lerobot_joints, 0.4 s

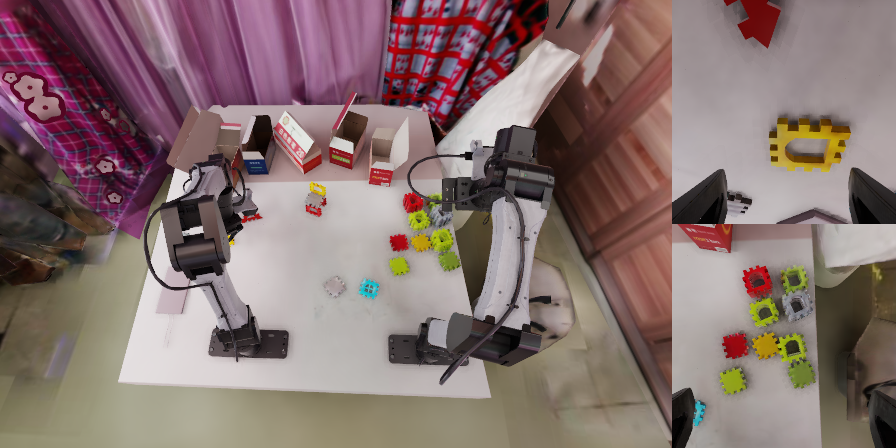R joints -12 78 98 -84 -5 -11, 278 -272 294, 44 1 -90, 2 -100 0, 98. L joints 13 109 76 -62 -15 61, 305 346 44, -14 23 -96, -75 -66 -4, 69. Camera -140 3 944, 47 1 -88, 4 -100 0
{"right_j1.pos": -11.8, "right_j2.pos": 78.0, "right_j3.pos": 97.6, "right_j4.pos": -83.8, "right_j5.pos": -5.3, "right_j6.pos": -11.4, "right_grip.pos": 100, "left_j1.pos": 13.1, "left_j2.pos": 109.4, "left_j3.pos": 76.1, "left_j4.pos": -62.1, "left_j5.pos": -14.9, "left_j6.pos": 61.1, "left_grip.pos": 71}

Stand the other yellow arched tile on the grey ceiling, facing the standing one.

{"right_j1.pos": -11.8, "right_j2.pos": 78.0, "right_j3.pos": 97.6, "right_j4.pos": -83.8, "right_j5.pos": -5.3, "right_j6.pos": -11.4, "right_grip.pos": 100, "left_j1.pos": 13.2, "left_j2.pos": 109.7, "left_j3.pos": 75.0, "left_j4.pos": -63.7, "left_j5.pos": -15.0, "left_j6.pos": 61.7, "left_grip.pos": 71}
